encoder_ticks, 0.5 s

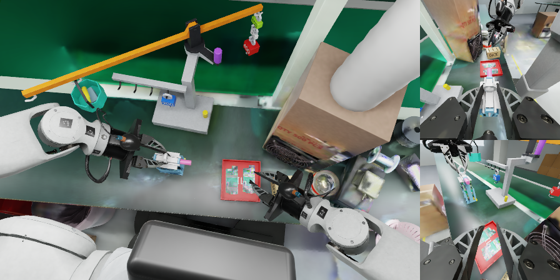R joints -104 -8 44 -126 34 -5 5, 239 -91 156, 38 75 -53, 89 -45 1, 30. L joints 111 0 -70 -118 -38 -9 -39, 238 151 198, 4 -79 -61, -100 -5 -1, 27. Camera 107 6 907, 27 5 -96, 20 -98 0
869,1954,2554,616,2435,1988,2104,30,3315,2050,1255,702,1616,1940,1599,27

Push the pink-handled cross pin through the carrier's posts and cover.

858,1971,2551,610,2447,1973,2083,30,3239,2415,1563,707,1431,1585,1730,0
